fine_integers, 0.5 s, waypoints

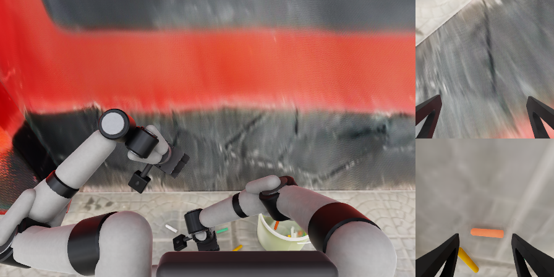R 296 29 32, -1 -18 -98, 98 21 -5, 56. L 408 156 413, 57 0 -82, 47 82 33, 89. Camera -88 43 1050, 66 -1 -75, -1 -100 0
29571,2911,3186,18958,23630,-2292,5641,40826,15626,41273,7615,24363,2433,8887

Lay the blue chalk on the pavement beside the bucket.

30350,-8475,20780,24566,17614,-3078,5726,40826,15626,41273,7615,24363,2433,8879
